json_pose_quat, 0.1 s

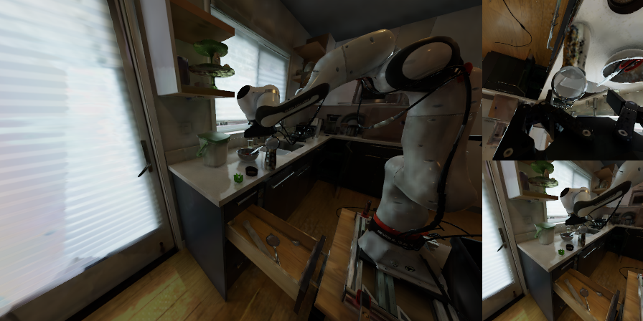R 605 -59 252, 8 -74 -67, 95 27 -18, 88. Camera 159 659 413, 63 -69 -36, -74 -68 1
{"arm": {"position": [0.605, -0.059, 0.252], "rotation": [0.268, 0.521, 0.749, -0.308], "gripper": 0.088}}

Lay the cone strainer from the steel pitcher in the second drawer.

{"arm": {"position": [0.608, -0.071, 0.252], "rotation": [0.282, 0.516, 0.737, -0.334]}}
